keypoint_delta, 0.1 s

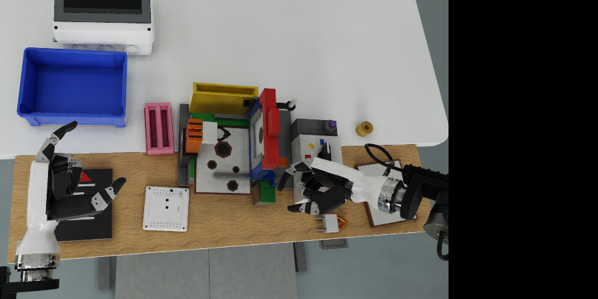R 214 621 115, -95 -9 -29, -30 27 91, 31, tips -112 113 151, -125 168 165, -106 114 121, -122 112 104, -143 110 95. L -91 553 159, 73 -31 61, -65 -5 76, 96, tips 45 84 183, 45 208 189, 52 125 145, 71 129 131, 93 133 126. Camera 774, 16 94 30, 99 -17 0

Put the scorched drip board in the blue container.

R487516473495470521498483530t500500500i500500500
